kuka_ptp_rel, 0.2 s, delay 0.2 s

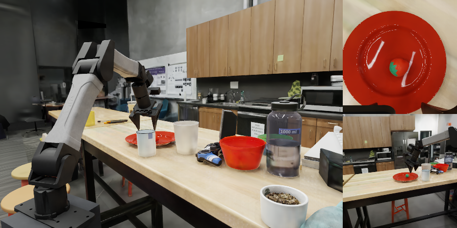R joints 12 127 115 -49 0 1, 498 109 87, 47 9 -88, 20 -98 0, 74. Camera -258 -463 268, 86 50 -13, 50 -86 -3

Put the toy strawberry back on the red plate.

PTP_REL {A1 0.00, A2 0.51, A3 0.49, A4 -0.15, A5 0.05, A6 -0.05}
GRIP(74.0)
